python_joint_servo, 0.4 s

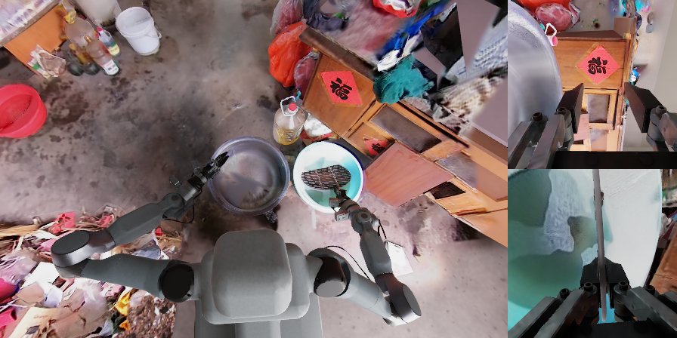R joints -101 40 38 95 -44 10 -11, 384 -452 192, 75 12 -65, 64 11 76, 7. L joints 152 14 -81 -121 -159 -4 33, 468 89 533, 67 -74 0, 0 0 100, 44. Camera 58 -11 1569, 31 -1 -95, -6 -100 -1
right.servo_j([-1.769, 0.706, 0.672, 1.663, -0.772, 0.182, -0.196])
right.gripper.move(0.007)
left.servo_j([2.659, 0.250, -1.410, -2.106, -2.773, -0.064, 0.582])
left.gripper.move(0.044)

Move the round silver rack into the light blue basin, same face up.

right.servo_j([-1.741, 0.708, 0.643, 1.627, -0.783, 0.199, -0.186])
right.gripper.move(0.000)
left.gripper.move(0.045)
